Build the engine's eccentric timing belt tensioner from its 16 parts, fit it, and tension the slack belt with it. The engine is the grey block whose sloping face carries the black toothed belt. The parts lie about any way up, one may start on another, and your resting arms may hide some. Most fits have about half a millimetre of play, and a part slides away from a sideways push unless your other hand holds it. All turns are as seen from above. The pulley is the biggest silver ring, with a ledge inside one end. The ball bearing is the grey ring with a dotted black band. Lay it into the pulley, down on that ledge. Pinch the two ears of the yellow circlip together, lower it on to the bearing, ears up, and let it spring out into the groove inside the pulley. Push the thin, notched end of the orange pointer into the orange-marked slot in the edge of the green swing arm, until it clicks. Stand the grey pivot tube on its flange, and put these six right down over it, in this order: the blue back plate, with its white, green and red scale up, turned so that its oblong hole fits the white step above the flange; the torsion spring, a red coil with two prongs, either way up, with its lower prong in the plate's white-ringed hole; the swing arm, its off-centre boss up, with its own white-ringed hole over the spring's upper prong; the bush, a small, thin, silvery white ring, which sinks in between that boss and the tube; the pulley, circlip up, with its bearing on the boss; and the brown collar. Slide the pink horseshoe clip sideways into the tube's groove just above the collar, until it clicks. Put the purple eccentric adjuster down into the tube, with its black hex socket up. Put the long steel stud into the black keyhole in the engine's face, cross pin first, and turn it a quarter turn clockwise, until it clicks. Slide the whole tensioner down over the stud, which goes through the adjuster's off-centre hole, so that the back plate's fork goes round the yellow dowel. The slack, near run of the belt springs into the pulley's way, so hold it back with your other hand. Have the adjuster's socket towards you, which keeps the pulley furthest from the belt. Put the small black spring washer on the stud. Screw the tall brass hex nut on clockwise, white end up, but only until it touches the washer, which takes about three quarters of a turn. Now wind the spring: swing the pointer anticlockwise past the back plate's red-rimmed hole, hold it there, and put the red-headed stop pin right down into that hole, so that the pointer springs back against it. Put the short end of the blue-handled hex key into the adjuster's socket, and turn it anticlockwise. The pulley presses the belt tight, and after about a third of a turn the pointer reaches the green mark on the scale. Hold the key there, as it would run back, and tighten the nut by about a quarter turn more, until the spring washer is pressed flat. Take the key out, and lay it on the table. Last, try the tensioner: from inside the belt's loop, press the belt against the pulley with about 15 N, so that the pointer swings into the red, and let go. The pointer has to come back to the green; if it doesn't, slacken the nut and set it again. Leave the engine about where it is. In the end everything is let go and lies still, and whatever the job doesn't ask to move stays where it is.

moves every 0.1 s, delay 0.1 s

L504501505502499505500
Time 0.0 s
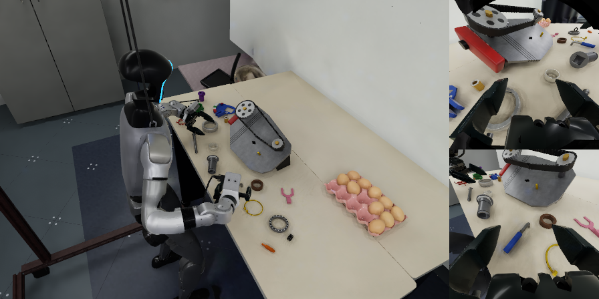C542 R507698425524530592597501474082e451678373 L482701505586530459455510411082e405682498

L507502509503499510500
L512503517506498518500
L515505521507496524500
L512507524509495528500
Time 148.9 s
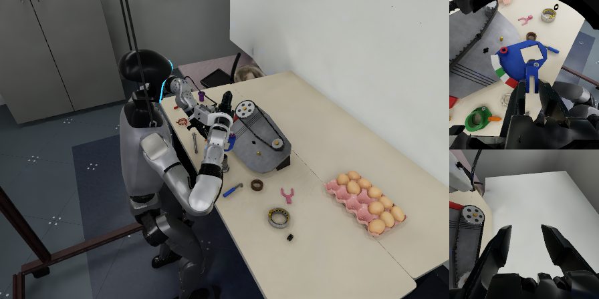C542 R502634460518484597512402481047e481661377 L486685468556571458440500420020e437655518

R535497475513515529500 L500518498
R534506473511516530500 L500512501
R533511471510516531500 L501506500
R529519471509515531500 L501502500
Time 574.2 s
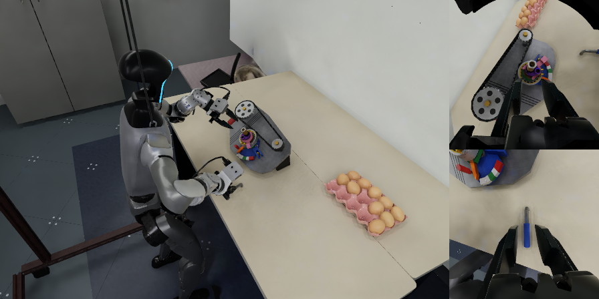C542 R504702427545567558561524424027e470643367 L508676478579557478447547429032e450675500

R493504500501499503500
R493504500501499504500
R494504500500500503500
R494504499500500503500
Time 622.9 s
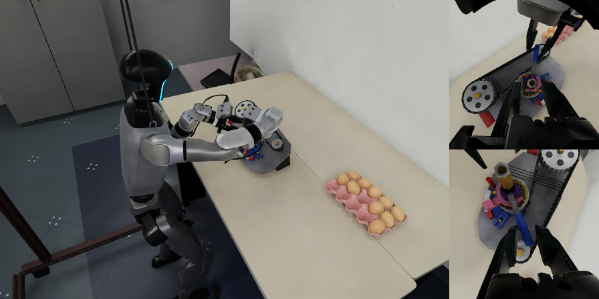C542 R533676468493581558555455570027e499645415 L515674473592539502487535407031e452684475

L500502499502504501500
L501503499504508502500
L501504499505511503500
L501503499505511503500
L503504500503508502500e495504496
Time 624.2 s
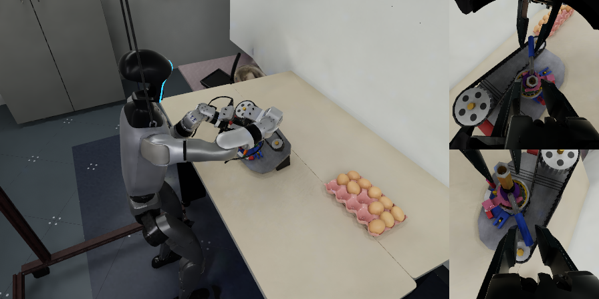C542 R533676468493581558555455570027e499645415 L517679474590544492473541413031e449686475

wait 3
L500499500500500499468
L500499501500500499468
L500499500500501500483
L500500500500501500483
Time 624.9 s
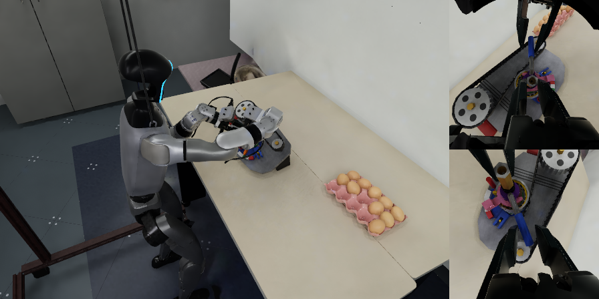C542 R533676468493581558555455570027e499645415 L517679474590544492473541413017e449686475

L500500500500500500483
hold
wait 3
L500500500503506502490
L500501500505511503490
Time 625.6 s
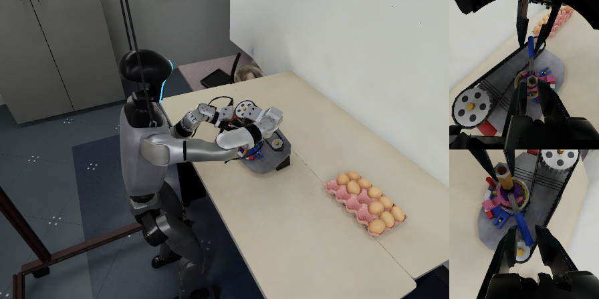C542 R533676468493581558555455570027e499645415 L517679474590544492472541413017e449686476

L500502499508517505490
L500502499509519506490
L500502499510522507490
L500502499510522507490
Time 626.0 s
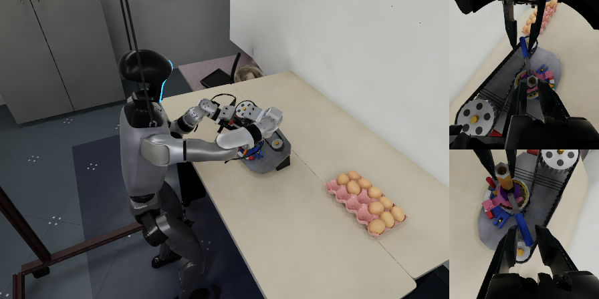C542 R533676468493581558555455570027e499645415 L517679474584550479453547425017e450685483

L500502499510522507490
L500502499510522507490
L500503499509522508490
L500503499509522508490e506480525
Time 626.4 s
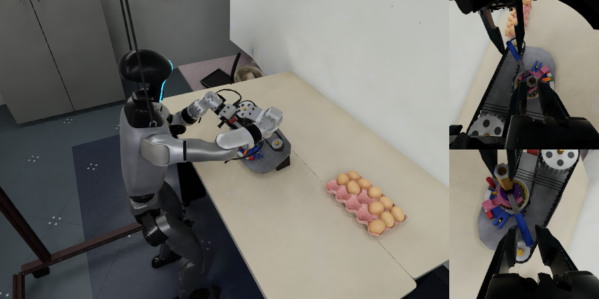C542 R533676468493581558555455570027e499645415 L517679473572560465432551447017e452680491

L499503499509522508490e506478525
L499503499509521507490
L499503499508519507490
L499503500507518507490
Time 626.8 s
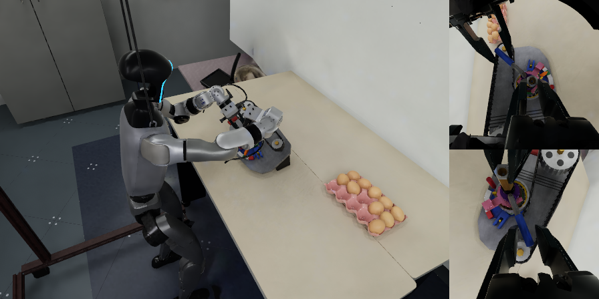C542 R533676468493581558555455570027e499645415 L517679473556570457417550474017e455673498

L499503500506516506490e505480512
L499503500505514505490e504480512
L499503500503508504490
L499503500500503502490
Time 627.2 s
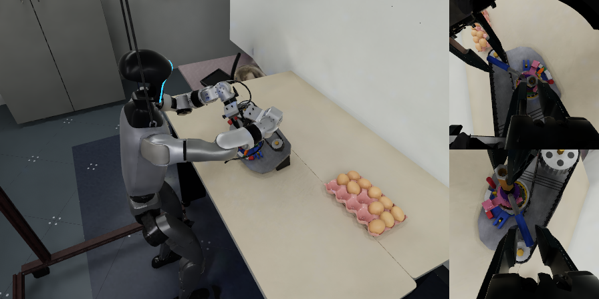C542 R533676468493581558555455570027e499645415 L517680473544577454412547495017e457666502

L500502500
hold
L500502501
L500502501
L500502501
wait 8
L499501500498499501514
L499501500498499501511
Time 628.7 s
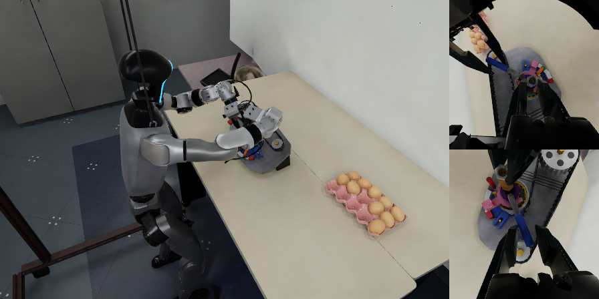C542 R533676468493581558555455570027e499645415 L517680473542578454411546497018e457665502

L499500500498499501508
L501495503e500494504
L501495503e500494504
L501494502
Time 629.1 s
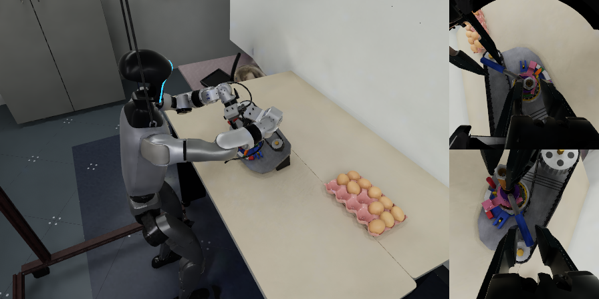C542 R533676468493581558555455570027e499645415 L517682472541578453411545496028e457666502

L501494502
L500494503
L500494503
L501494503
L501494503
L501494503
L501494503
L501494503
L501494503
L501494503497494498500
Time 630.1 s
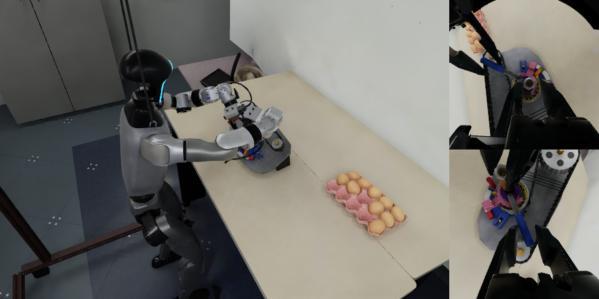C542 R533676468493581558555454570027e499645415 L516681472541578453411545496028e456666503

L502495503494488496500
L502496502490479493500
L502496502488473491500
L502496502487469490500
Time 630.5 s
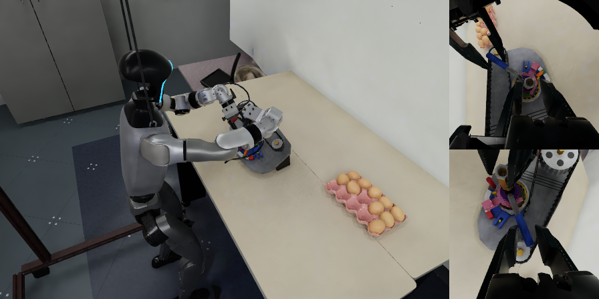C542 R533676468493581558555454570027e499645415 L517681472552572453415547478028e455669502

L502496503486469490500
L502496503486468490500e494520484
L501496504486468491500e496519480
L500498504488470491500
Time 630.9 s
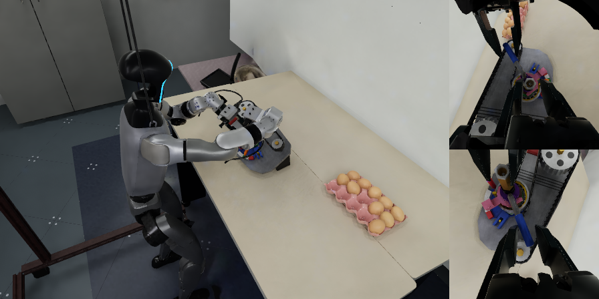C542 R533676468493581558555454570027e499645415 L517680472576556468439547437028e452678495

L500498505488471491500
L499499505491477493500
L499499505494481495500
L499499503498489497500
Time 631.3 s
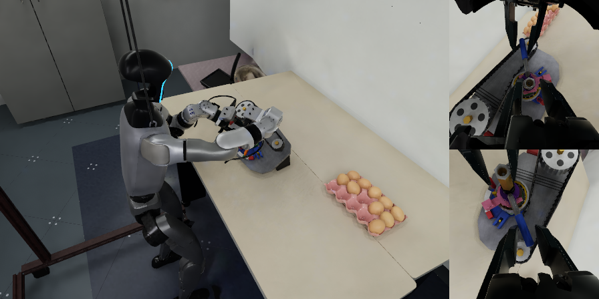C542 R533676468493581558555454570027e499645415 L517679473587547483461542418028e451682488

L500499502500495498500
hold
hold
hold
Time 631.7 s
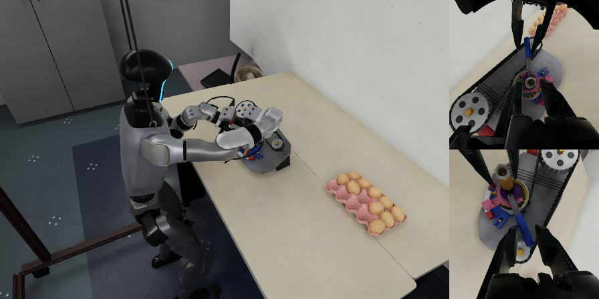C542 R533676468493581558555454570027e499645415 L518679473588545488467541415028e451683485

hold
hold
hold
hold
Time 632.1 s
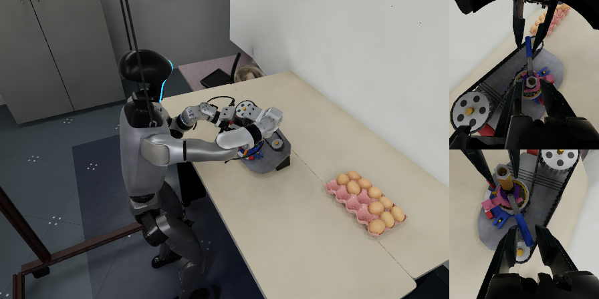C542 R533676468493581558555454570027e499645415 L517679474589545489468542415028e451683485

hold
L499500500500500500472
L499500500500500500472
L499500499499501500483
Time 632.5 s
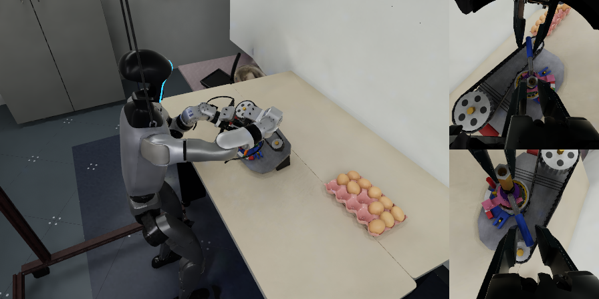C542 R533676468493581558555454570027e499645415 L517679474589545490469543415018e451683485

L499501499499501501483
L499500499499500501483
hold
hold
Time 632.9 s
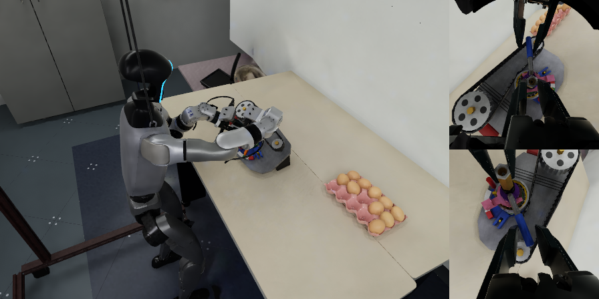C542 R533676468493581558555454570027e499645415 L517679474589545490469542415017e451683485

hold
hold
L500501499502505502490
L500501498504510503490
L500502497506515504490
